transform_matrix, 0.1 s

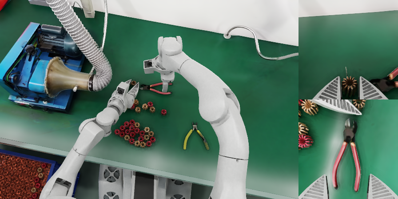R 593 -77 64, 0 0 -100, 100 7 0, 70. L 603 71 22, 77 -28 -57, -34 -94 0, 30. Camera 58 -17 1287, 34 1 -94, 3 -100 1
right matrix: -0.073 0.997 -0.003 0.593 0.997 0.073 -0.003 -0.077 -0.002 -0.003 -1.000 0.064; gripper: 0.070
left matrix: 0.535 -0.344 0.772 0.603 -0.198 -0.939 -0.281 0.071 0.821 -0.002 -0.570 0.022; gripper: 0.030

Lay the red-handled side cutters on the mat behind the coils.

right matrix: -0.073 0.997 -0.004 0.593 0.997 0.073 -0.003 -0.077 -0.002 -0.004 -1.000 0.065; gripper: 0.071
left matrix: 0.535 -0.344 0.771 0.603 -0.199 -0.939 -0.281 0.071 0.821 -0.003 -0.571 0.023; gripper: 0.041
